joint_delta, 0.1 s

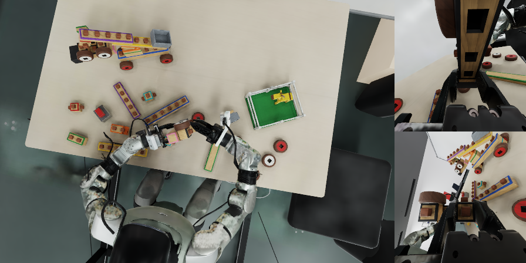R joints -54 -37 19 34 89 61 38, 347 -22 148, 26 96 -5, 38 -15 -91, 31. L joints -25 43 -33 2 -30 -20 -24, 313 22 121, 52 -85 8, -81 -52 -26, 31. Camera 268 -50 935, 7 1 -100, 25 -97 0

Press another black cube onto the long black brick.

R510508498485506496485469 L500500500494499503502469
